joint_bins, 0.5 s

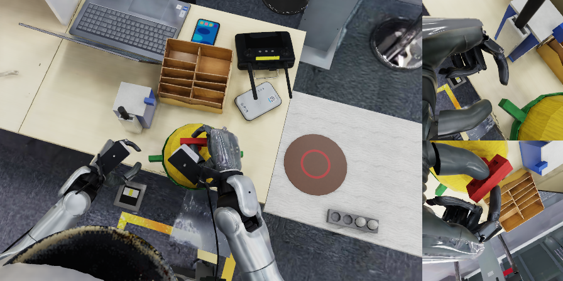R joints -9 5 35 -96 49 -1 19, 368 15 230, 15 73 -67, 94 10 32, 14, tips 63 132 72, 21 149 111, 8 114 53, -11 115 52, -33 111 53. L joints 10 9 -18 -99 -23 5 16, 318 166 109, 29 -82 -49, -94 -33 0, 29, tips 47 -111 94, 15 -142 115, -6 -101 57, -21 -103 55, -45 -99 55. Camera 157 -85 1002, 28 7 -96, 26 -97 0

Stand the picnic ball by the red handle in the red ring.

127 128 128 123 128 133 132 0 128 128 128 128 128 128 128 128 128 128 128 128 128 128 128 129 129 128 127 128 128 129 103 128 128 128 128 128 128 128 128 128 128 128 128 128 128 128
